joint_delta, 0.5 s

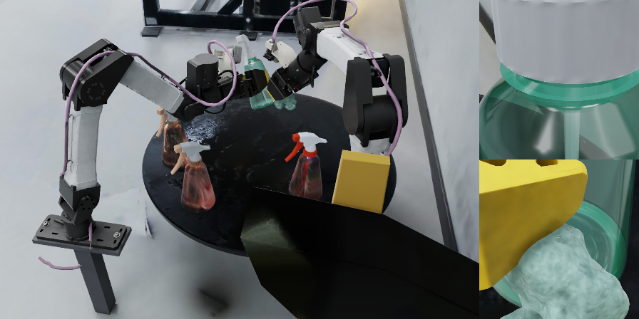R joints 23 98 91 -51 -16 -28, 376 -99 213, 36 46 -81, 82 -57 4, 43. L joints -39 106 58 44 0 -30, 419 -31 216, 77 -63 -7, -52 -69 50, 61. Camera -655 -185 838, 76 14 -64, 18 -98 0

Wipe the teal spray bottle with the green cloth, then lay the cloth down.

R497473412555498502495 L501501501494514503495
